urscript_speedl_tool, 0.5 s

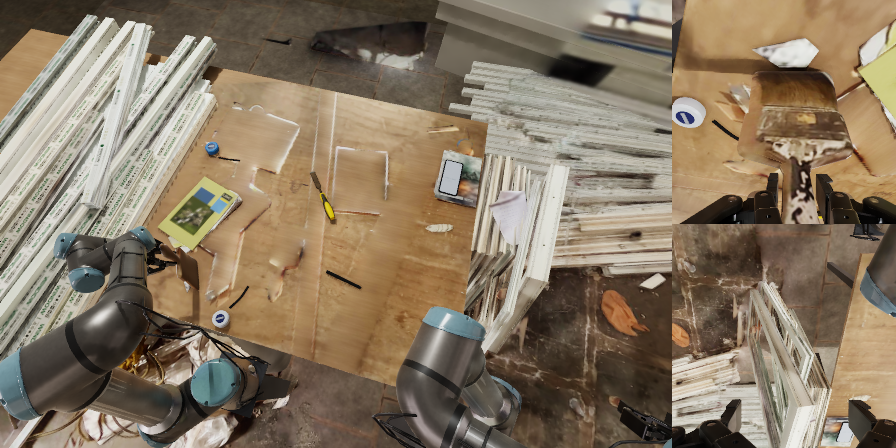R 641 836 -35, 12 88 47, -97 0 25, 88. L -561 1148 414, 62 77 16, -24 -1 97, 35. Camera 1358, 0 90 43, 100 0 0

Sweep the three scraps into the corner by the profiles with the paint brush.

speedl(in_tool([0.000, 0.000, 0.000, 0.00, 0.00, 0.00]), a=5) # right
rq_move(0) # right
speedl(in_tool([0.045, -0.002, -0.037, 0.13, -0.01, 0.15]), a=5) # left
rq_move(255) # left
